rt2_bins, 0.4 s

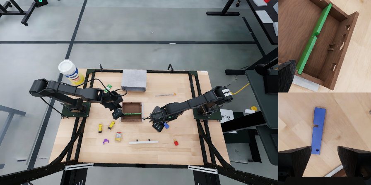R -88 -142 97, 0 4 -100, -77 64 2, 49. L -36 136 125, -19 -59 -78, -78 -39 49, 79. Camera -243 14 920, 40 1 -92, 2 -100 0

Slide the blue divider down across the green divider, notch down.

0 121 109 111 124 126 108 95 123 126 132 137 135 158 0
